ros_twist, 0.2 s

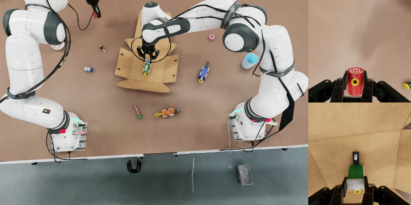R 366 37 62, -33 10 -94, -30 -96 0, 37. L 714 346 103, 1 0 -100, -92 -40 -1, 34. Camera -255 16 1139, 31 0 -95, -6 -100 -1

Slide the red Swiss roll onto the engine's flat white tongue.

right_twist: {linear: {x: 0.000, y: 0.000, z: 0.000}, angular: {x: 0.00, y: 0.00, z: 0.00}}
right_gripper: {position: 0.000}
left_twist: {linear: {x: -0.002, y: 0.001, z: 0.035}, angular: {x: 0.00, y: 0.00, z: 0.00}}
left_gripper: {position: 0.033}
